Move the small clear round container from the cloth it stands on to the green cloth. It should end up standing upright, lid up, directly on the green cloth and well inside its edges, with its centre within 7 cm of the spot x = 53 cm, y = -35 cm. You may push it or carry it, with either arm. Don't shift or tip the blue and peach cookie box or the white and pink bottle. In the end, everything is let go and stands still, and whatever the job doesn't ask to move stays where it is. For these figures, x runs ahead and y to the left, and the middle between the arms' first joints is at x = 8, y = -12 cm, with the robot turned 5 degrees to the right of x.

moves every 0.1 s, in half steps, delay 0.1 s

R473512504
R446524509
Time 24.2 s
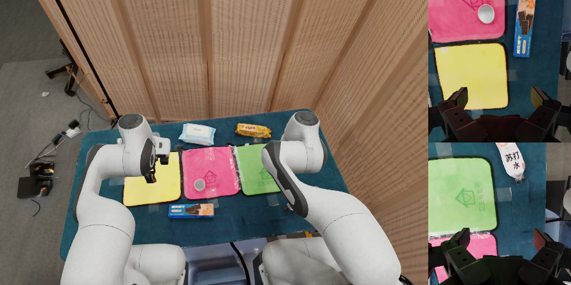C558 R563727356497600496503496400085e571638241 L439722355500600502505502400085e444638235

R440528510500498500500
R422538512
R414546510
R406552511500498502500
R422546508
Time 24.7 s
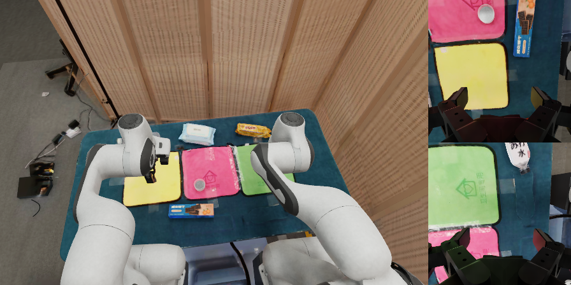C558 R551731359498600496505496400085e570636245 L439722355500600502505502400085e444638235

R422546508
R418548509502500502500
R408550512
R422544508
R420544507
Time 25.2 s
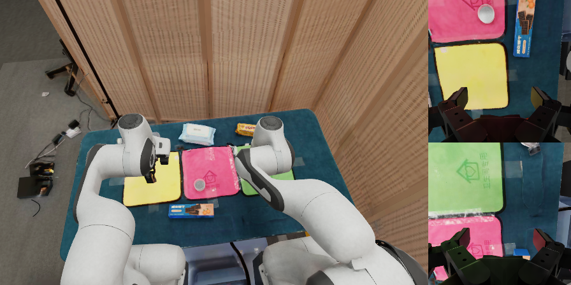C558 R537738360499600497507497400085e569634253 L439722355500600502505502400085e444638235

R416544511500500500500
R407546514
R420538511
R416540513
R411542514497500504500
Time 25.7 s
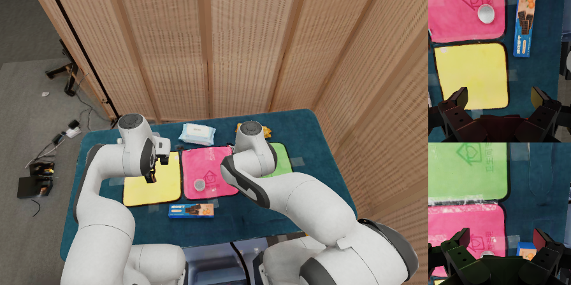C558 R525745362500600498508498400085e566632262 L439722355500600502505502400085e444638235

R403546515
R417540513
R414542512498500502500
R411542514
R403546515
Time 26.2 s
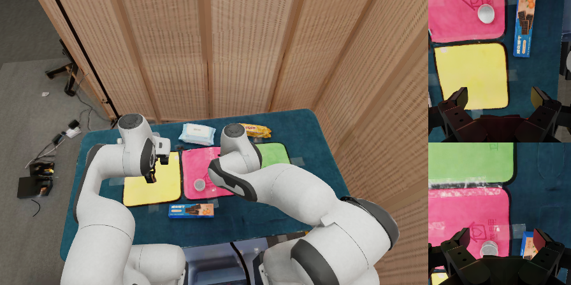C558 R512750364499600498509498400085e562631272 L439722355500600502505502400085e444638235

R421540514
R421544516500498500500
R419546517
R411550518
R423544514500498498500
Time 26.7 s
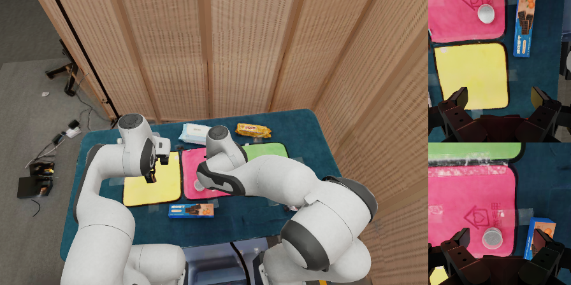C558 R497757366499600499510499400085e557632285 L439722355500600502505502400085e444638235

R423554514
R425562516
R423568516500498500500
R434562513
R450564509
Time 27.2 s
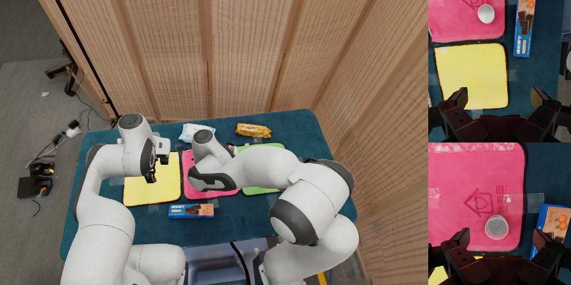C558 R485766368499600499512499401085e553635297 L439722355500600502505502400085e444638235

R465562507
R475558507500498498500
R481552506
R483544506
R485536506
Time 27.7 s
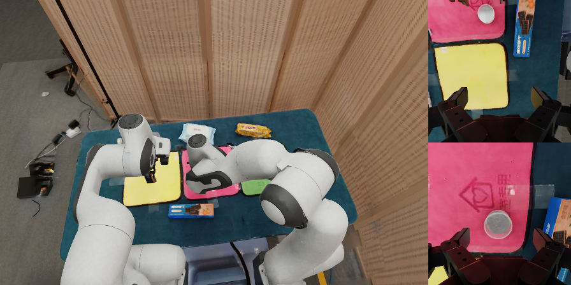C558 R482774368500600498513498401085e549639306 L439722355500600502505502400085e444638235

R487532506
R489530507
R489530505
R489530505
R489524505
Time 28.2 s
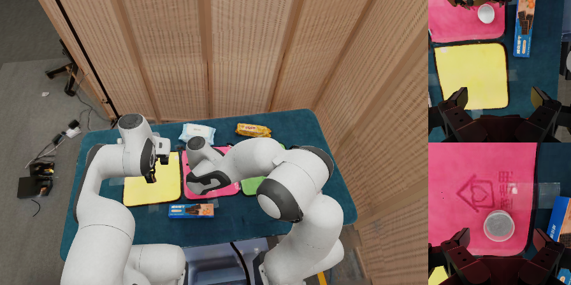C558 R481778368500600498513498401085e548640309 L439722355500600502505502400085e444638235

R491520505
R491514505
R494510503
R494510503
R494510503
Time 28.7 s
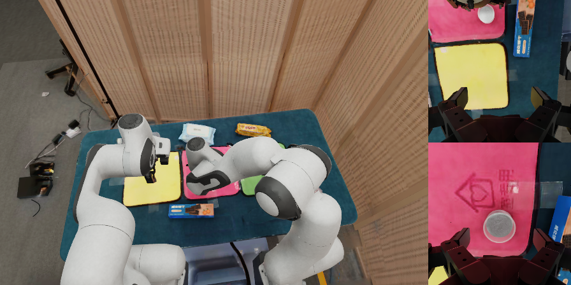C558 R480780369500600497513497401085e547641310 L439722355500600502505502400085e444638235

R494510503
R494510503
R494510503
R494508501
R496506501
R498504502
hold
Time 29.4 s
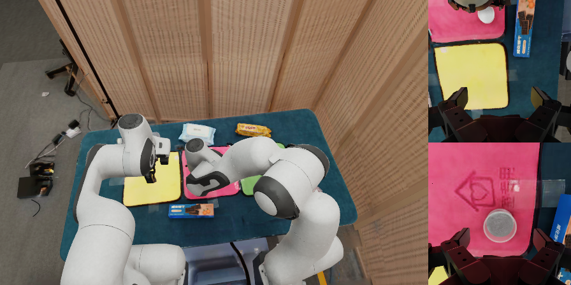C558 R480781369500600498513498401085e547642311 L439722355500600502505502400085e444638235

hold
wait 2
R498518500
R496532499
R494542499
R494542499
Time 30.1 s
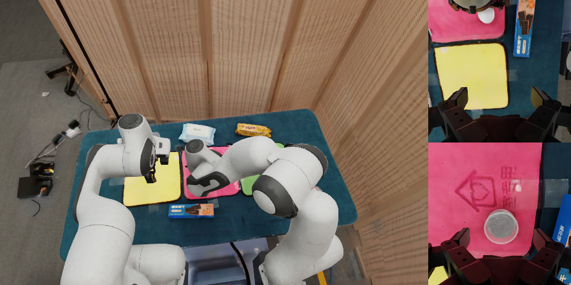C558 R479784369500600499513499401085e546643313 L439722355500600502505502400085e444638235

R494538501
R496530501
R496524501
R498520502
R498518502
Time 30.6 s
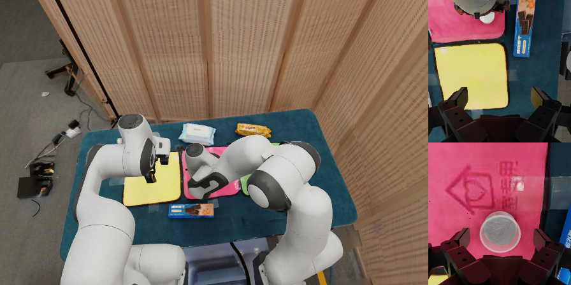C558 R479790368500600498513498401085e543646317 L439722355500600502505502400085e444638235

R498518502
R498514502
R498508502502500500460
R499504504502500500460
R500500502502500500460
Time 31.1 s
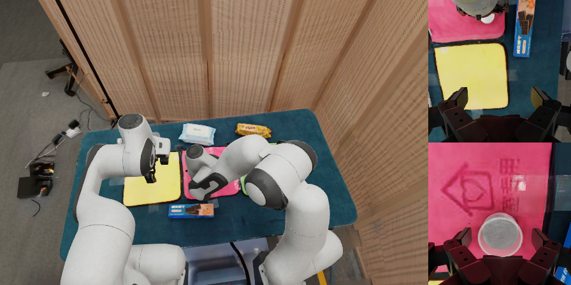C558 R479793369500600499513499401076e542647318 L439722355500600502505502400085e444638235

R500498502500500500460
R500498502500500502460
R500498500500500500460
R500500500500500500460
R500500500500500500460
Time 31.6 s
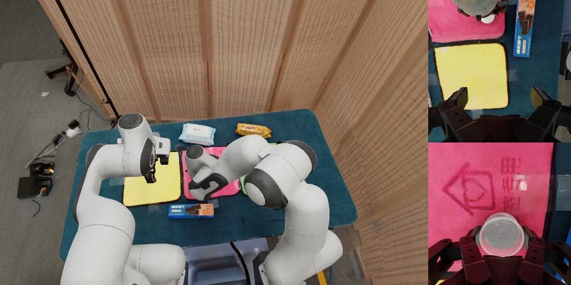C558 R479793369500600499513499401054e542647318 L439722355500600502505502400085e444638235

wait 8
R500474500
R500450500
R529422510
R561398514
R592412519
R613436515
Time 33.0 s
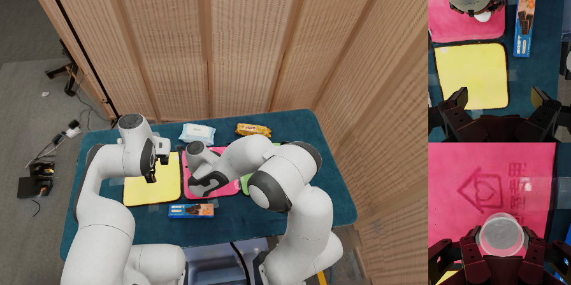C558 R480785373499600501512501401054e545645315 L439722355500600502505502400085e444638235

R620462508494498497490
R596480493494498499490
R590486492494498499490
R589486496494498499490
R598484505
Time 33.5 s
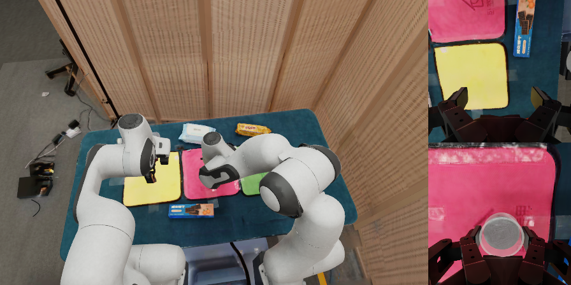C558 R498781379500600500512500401054e552640311 L439722355500600502505502400085e444638235

R582484503
R586484506
R588486504
R596486507
R578486503
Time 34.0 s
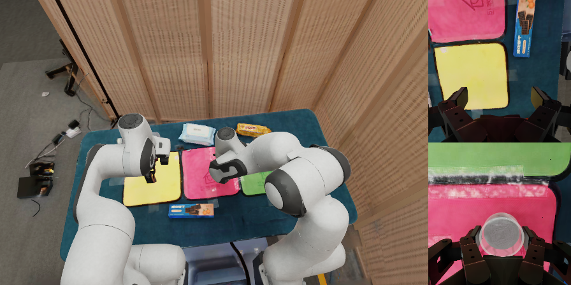C558 R513781384501600499512499401054e556639310 L439722355500600502505502400085e444638235

R580486505
R582486505
R592486508
R576486504
R578488505
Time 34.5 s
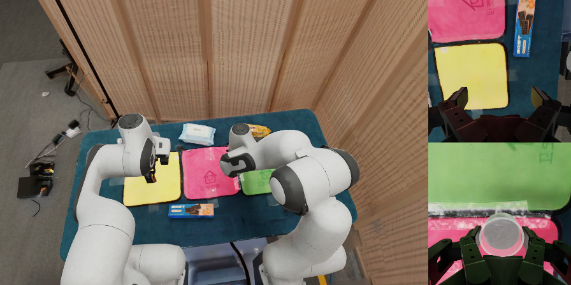C558 R528781389502600499512499401054e560639310 L439722355500600502505502400085e444638235

R578490505
R588492508
R572490504
R562510502
R548524501
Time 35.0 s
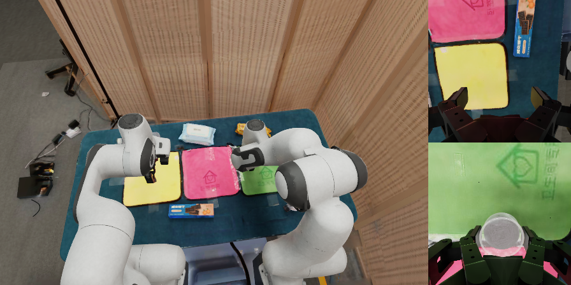C558 R542781393502600499511499401054e563639312 L439722355500600502505502400085e444638235

R540534499
R536540499
R531534498
R521530497
R512524498
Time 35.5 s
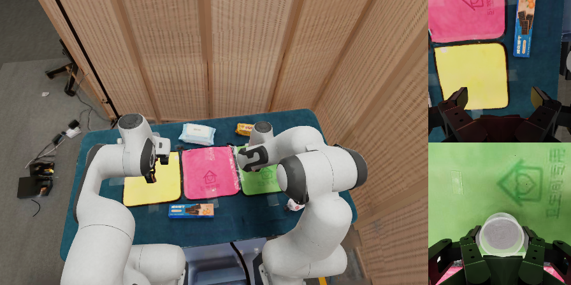C558 R548787394501600499511499401054e565641315 L439722355500600502505502400085e444638235

R506522497
R504520499
R506518499
R506518499
R506518501
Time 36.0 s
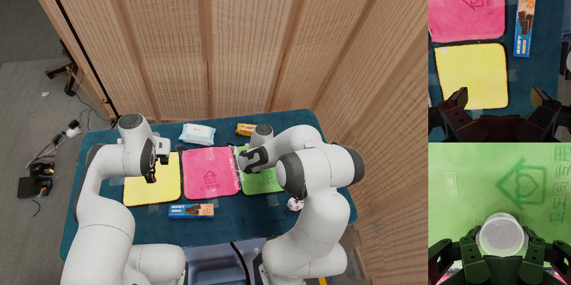C558 R548791393500600499511499401054e565643318 L439722355500600502505502400085e444638235

R504514501
R504508501
R504504501
R504504501
R504504501
R504504501
R504504501
R504504501
R504504501
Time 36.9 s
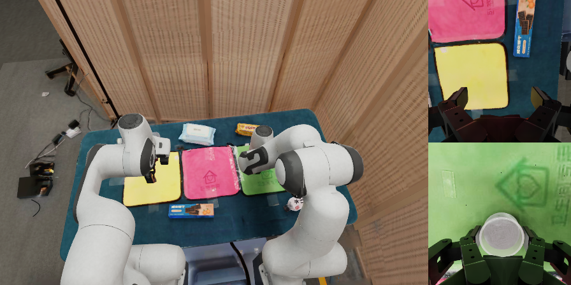C558 R548792393500600499512499401054e565643320 L439722355500600502505502400085e444638235

R502504500
R502504498
R502504498
R502504498500500500531
R502504498500500500531
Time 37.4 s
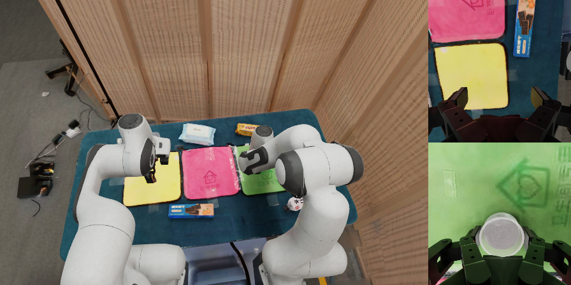C558 R548792393500600499513499401054e565643320 L439722355500600502505502400085e444638235

R502504498500500500531
R502502498500500500523
R500498500500500500514
R500494500500500500506
R500494500
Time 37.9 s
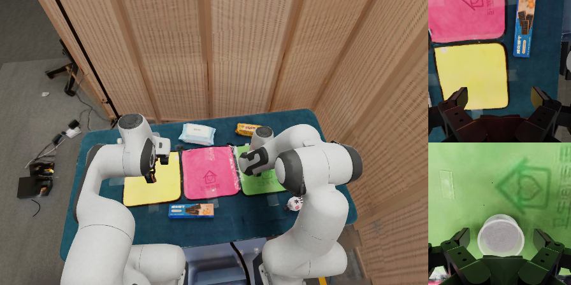C558 R549794393500600499513499401085e566644320 L439722355500600502505502400085e444638235

R500494500
R500494500
R500494500
R500494500
R500494500
R500494500
R500460498
R498424498
R499378494
R498342488
R496370483
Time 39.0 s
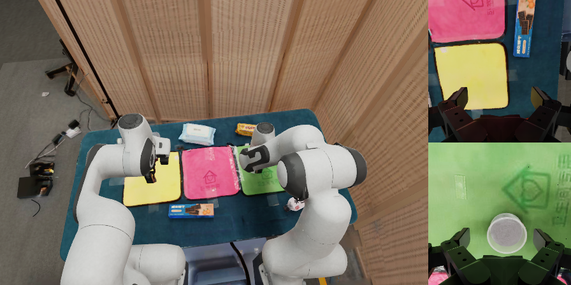C558 R549786396501600501513500401085e566641316 L439722355500600502505502400085e444638235

R495412477
R494458473
R494490469494502503500
R494502469494502503500
R494502471494502503500
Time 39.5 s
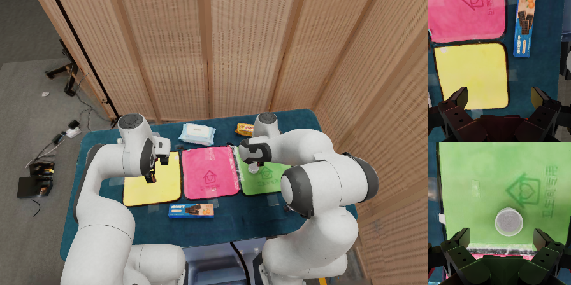C558 R550772397502600502514502401085e565636305 L439722355500600502505502400085e444638235

R492498473494502503500
R491498477494502503500
R491496477494502503500
R491496477494502503500
R491496477494502503500
R491496477494502503500
R491496477494502503500
R493496481
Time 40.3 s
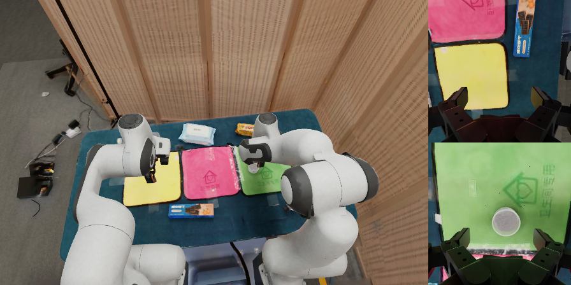C558 R549773395501600500513500401085e565636305 L439722355500600502505502400085e444638235

R498494486
R501494490
R503494492
R501496492
R501496492
R501496494
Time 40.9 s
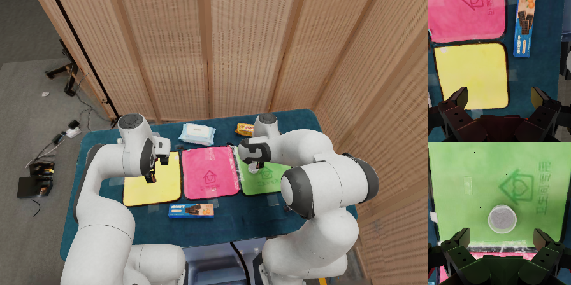C558 R549772394500600499513499401085e565636305 L439722355500600502505502400085e444638235

R501496496
R501496496
R501496496
R501496496
R501498496
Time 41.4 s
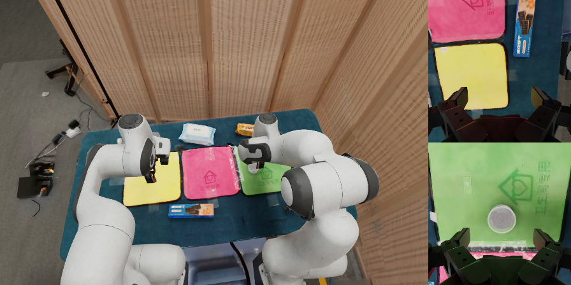C558 R549772394500600499513499401085e565636304 L439722355500600502505502400085e444638235

R501498496
hold
hold
hold
hold
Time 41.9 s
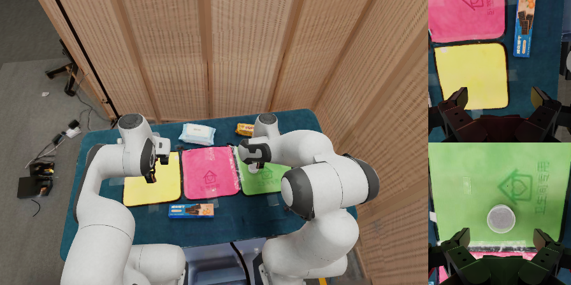C558 R549772393500600499513499401085e565636304 L439722355500600502505502400085e444638235

hold
hold
hold
hold
hold
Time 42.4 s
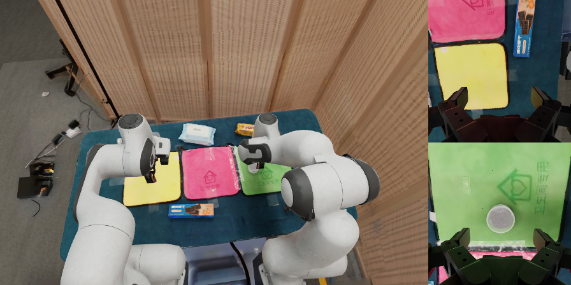C558 R549772393500600499513499401085e565635304 L439722355500600502505502400085e444638235

done
